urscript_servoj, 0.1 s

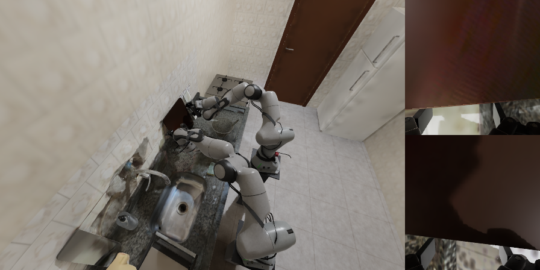R joints -60 53 42 -109 -18 198 -119, 760 -547 136, 83 4 -56, 56 1 83, 83. L joints -56 62 34 -70 47 168 -2, 762 -189 132, 83 -6 -55, -55 1 -83, 80. Camera 232 484 1150, 21 -60 -77, -94 -34 1
servoj([-1.0487, 0.9295, 0.7398, -1.8971, -0.3057, 3.4527, -2.0782]) # right
rq_move(14) # right
servoj([-0.9810, 1.0848, 0.5859, -1.2259, 0.8147, 2.9310, -0.0412]) # left
rq_move(24) # left

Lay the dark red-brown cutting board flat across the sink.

servoj([-1.0400, 0.9198, 0.7344, -1.9090, -0.2972, 3.4627, -2.0751]) # right
rq_move(16) # right
servoj([-0.9765, 1.0911, 0.5752, -1.2076, 0.8067, 2.9208, -0.0322]) # left
